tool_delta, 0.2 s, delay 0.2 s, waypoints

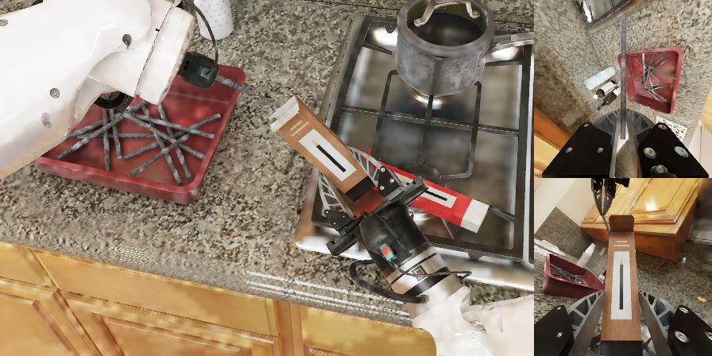R 46 694 545, -51 -26 82, 79 -53 32, 45. L -180 520 599, -16 68 71, -44 60 -67, 6. Camera 839, -6 79 60, 100 7 0

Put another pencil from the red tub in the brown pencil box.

R500500500500500500486 L518471446516488530494
